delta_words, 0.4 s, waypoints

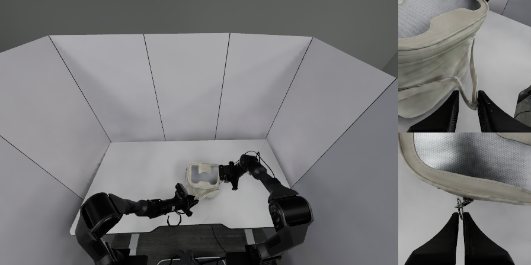R 155 776 406, -30 95 10, 0 -10 99, 4. L -11 812 317, 79 50 37, 52 -20 -83, 21. Camera 904, 1 71 70, 100 -1 0

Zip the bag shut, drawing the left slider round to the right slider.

R right 8 up 2 away 23 tipaway 6 ccw 4 close 4 L right 1 up 2 near 3 tipaway 1 cw 1 close 13
